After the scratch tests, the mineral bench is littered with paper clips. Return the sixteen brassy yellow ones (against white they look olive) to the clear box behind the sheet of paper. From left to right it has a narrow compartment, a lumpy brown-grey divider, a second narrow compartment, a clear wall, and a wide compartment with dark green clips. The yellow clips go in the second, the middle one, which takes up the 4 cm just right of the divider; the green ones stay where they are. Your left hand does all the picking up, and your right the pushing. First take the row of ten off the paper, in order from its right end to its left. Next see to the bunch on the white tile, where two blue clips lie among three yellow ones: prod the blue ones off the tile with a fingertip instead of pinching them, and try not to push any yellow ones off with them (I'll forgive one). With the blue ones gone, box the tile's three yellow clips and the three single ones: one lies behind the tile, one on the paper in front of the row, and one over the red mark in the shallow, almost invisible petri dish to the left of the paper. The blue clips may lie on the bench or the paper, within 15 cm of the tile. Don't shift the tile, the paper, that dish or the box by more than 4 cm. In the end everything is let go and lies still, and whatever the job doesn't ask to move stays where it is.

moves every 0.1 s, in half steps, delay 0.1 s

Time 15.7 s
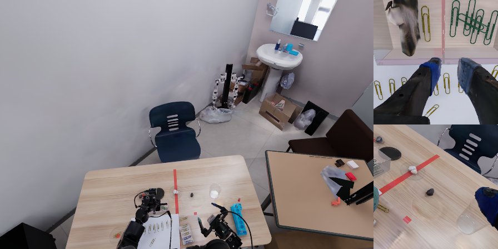C548 R518765332443522579572467561094e553734244 L443803349502599515600498501016e426747289

L558510458496510497500
L556518461496510497500e508508487
L549526465498508498500e510510487
L547528464498508498500
L530518476
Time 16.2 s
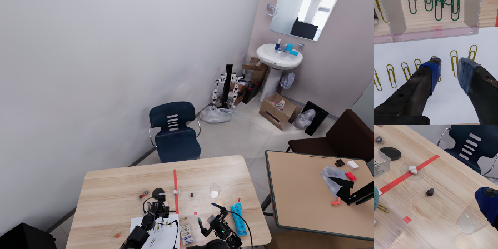C548 R518765332443522579572467561094e553734244 L457807340504599513600497493016e428750286

L521516483498504500500
L518520486
L523522481498502498500
L515520482498502500500
L508516485
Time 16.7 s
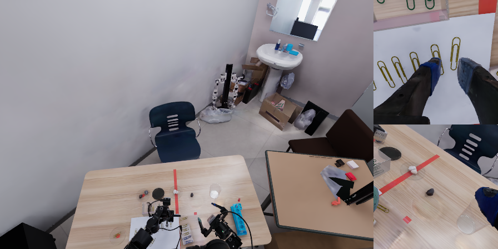C548 R518765332443522579572467561094e553734244 L463810336506599513599496489016e431751284

L510514489
L510514489498502500500
L510514489
L508514487
L506510489
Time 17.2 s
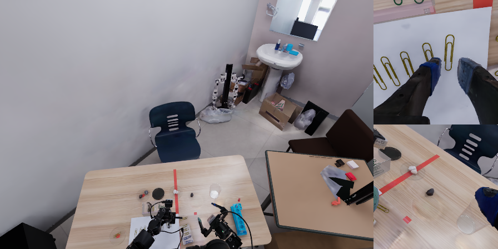C548 R518765332443522579572467561094e553734244 L465813335506599513599496487016e433752283

L503506492
L501504496
L499504496
L499504496
L499504496
L499502496
hold
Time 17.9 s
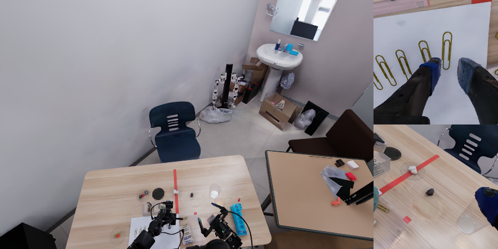C548 R518765332443522579572467561094e553734244 L466814334506599512599496487017e433752283

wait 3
L502516500
L504534501500502500500
L503530496
L501520496
L502512500
